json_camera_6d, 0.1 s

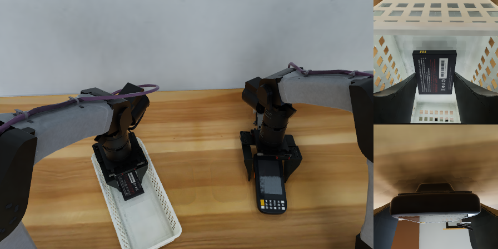R 203 129 772, -2 80 60, 100 4 -2, 87. L -140 136 728, -5 56 83, 90 -34 28, 49. Camera 723, 3 -54 -84
{"right": {"position": [0.203, 0.129, 0.772], "rotation": [0.039, -0.604, 0.796, 0.999, 0.038, -0.021], "gripper": 0.087}, "left": {"position": [-0.140, 0.136, 0.728], "rotation": [-0.433, -0.757, 0.489, 0.900, -0.335, 0.278], "gripper": 0.049}}

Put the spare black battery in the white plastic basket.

{"right": {"position": [0.203, 0.117, 0.776], "rotation": [0.036, -0.624, 0.781, 0.999, 0.049, -0.007], "gripper": 0.087}, "left": {"position": [-0.140, 0.136, 0.728], "rotation": [-0.431, -0.758, 0.489, 0.901, -0.334, 0.277], "gripper": 0.005}}
